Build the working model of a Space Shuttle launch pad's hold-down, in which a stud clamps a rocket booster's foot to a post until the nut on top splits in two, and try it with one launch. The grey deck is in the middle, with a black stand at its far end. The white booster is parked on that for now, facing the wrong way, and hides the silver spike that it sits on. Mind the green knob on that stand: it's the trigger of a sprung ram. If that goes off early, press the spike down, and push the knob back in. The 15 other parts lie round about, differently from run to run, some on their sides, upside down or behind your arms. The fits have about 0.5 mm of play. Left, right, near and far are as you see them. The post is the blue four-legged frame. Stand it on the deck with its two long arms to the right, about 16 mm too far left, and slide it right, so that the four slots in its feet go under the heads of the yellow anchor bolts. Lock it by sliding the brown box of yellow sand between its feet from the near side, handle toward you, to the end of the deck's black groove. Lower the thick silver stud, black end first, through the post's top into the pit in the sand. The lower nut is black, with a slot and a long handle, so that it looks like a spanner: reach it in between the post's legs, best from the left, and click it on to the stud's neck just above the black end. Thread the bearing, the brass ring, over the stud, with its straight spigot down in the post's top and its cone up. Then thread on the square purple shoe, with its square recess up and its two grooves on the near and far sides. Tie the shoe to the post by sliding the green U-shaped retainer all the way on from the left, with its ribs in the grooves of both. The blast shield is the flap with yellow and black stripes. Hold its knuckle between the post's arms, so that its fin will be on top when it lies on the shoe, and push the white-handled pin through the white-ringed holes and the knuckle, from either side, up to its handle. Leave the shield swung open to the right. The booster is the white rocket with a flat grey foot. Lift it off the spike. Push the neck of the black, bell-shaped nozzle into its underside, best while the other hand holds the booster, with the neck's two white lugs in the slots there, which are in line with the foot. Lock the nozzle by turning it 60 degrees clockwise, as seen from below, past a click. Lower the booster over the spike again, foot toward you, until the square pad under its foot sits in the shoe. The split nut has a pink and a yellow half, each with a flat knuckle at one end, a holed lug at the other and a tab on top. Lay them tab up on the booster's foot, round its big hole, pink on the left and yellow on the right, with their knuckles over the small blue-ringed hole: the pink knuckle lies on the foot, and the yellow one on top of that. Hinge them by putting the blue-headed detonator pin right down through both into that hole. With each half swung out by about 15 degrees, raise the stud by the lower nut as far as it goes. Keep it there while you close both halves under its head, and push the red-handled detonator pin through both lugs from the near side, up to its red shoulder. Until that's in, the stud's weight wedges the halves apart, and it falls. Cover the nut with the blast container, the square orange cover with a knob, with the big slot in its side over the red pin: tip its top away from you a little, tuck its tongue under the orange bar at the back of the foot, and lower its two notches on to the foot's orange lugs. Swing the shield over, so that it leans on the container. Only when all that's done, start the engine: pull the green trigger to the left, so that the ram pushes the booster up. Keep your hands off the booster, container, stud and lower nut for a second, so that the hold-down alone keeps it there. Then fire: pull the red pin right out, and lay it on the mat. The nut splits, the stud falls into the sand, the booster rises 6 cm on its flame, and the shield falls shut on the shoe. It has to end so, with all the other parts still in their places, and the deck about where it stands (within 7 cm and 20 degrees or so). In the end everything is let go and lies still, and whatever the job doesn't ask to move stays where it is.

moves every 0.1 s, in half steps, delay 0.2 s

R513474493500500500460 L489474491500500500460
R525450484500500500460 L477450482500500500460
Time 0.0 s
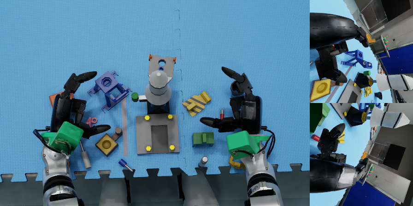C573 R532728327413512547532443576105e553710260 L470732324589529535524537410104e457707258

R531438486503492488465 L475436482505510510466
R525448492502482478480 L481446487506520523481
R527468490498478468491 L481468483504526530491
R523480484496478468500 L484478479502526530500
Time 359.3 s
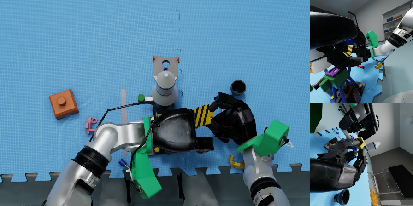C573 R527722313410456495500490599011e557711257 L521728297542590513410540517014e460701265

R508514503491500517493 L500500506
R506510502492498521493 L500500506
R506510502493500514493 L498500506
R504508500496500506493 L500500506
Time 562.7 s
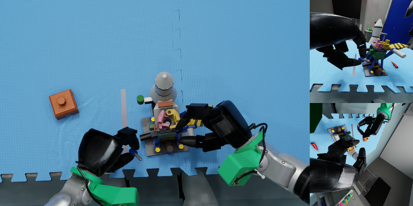C573 R510703299408539489468444576019e581685259 L487734296547585525458547422011e435698238

R457512483 L512472505500498452493
R479508488 L512470507500498452493
R493504489 L512468507500496450493
R491502487502494498500 L510468507498496450493
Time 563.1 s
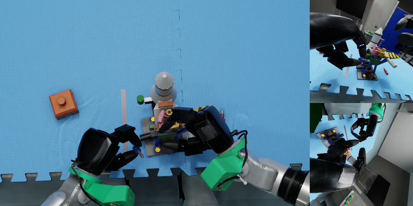C573 R503704298406532491473443578019e578690261 L489730297565572526470555422011e436700238

R491502487502494498500 L508470507498496450493
R491502487502494498500 L508470507500496450493
R491500487502494500500 L508470507500496450493
R491500487502494500500 L508470507498496450493
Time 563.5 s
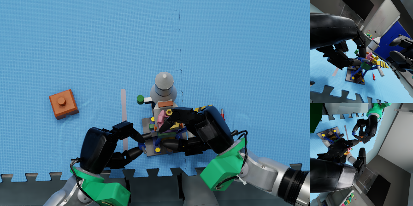C573 R504705298406533492473443578019e578690261 L492725298582550527487562422011e439703238

R495500490 L506470506498498450493
R495500492 L505470508498496450493
R495500492 L500480506498498468493
R495500492 L504482504500498470493
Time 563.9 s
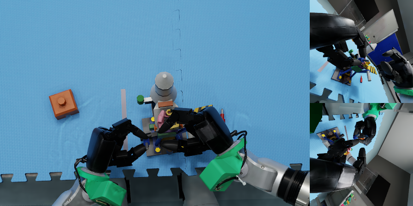C573 R503705297406533491473443577019e578690261 L495720299593525528507563422011e444708239

R495500492 L504482504500498472493e524518498
R495500492 L504482504498498468493
R495500492 L500486504499498480493
R495500492 L500490502499500480493
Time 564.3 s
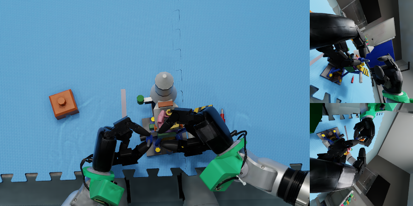C573 R503705297406533491473443577019e578690261 L497717300595508529518561423011e448711239

R495500492 L502488502500500478493
R496500494 L504484502498500472493
L504486502498498476493
L502492500499500484493
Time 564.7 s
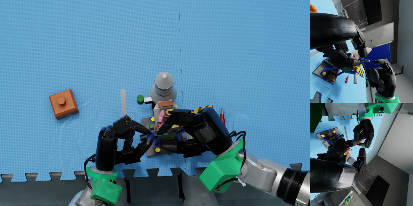C573 R503705297406533490472442577019e578690261 L498715300596496529526558423011e451713239

L500496500499500492493
hold
hold
hold
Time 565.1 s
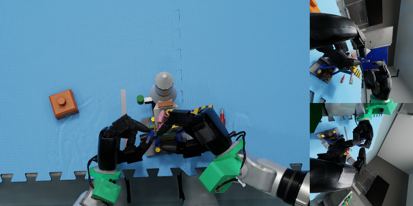C573 R503705296406533490471442576019e578690261 L498713301595489530531556423011e453713240

hold
hold
hold
hold
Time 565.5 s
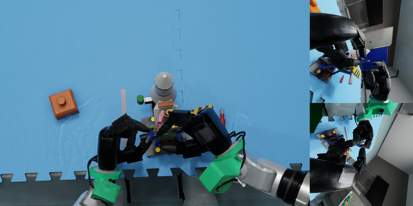C573 R502705296406533490471442576019e578691261 L498713301595488530531556423011e453713240

hold
hold
R490504499502500498500
R480506499504500496500
R482506501
